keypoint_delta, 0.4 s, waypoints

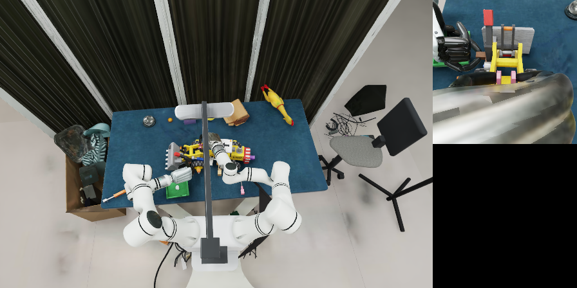R -87 1200 597, -71 70 -5, -8 0 100, 24, tips -5 92 119, -20 115 148, -18 82 83, -33 77 73, -53 77 67. L -174 1301 522, 1 74 68, 100 -5 5, 15, tips -6 97 131, 14 110 157, 19 77 104, 39 77 99, 54 76 80. Camera 1356, 0 89 45, 100 0 0

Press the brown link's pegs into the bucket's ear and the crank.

R500500500498500524502500476t500500501i500499500 L500499496485501499515500500t500500501i500500500r500500500
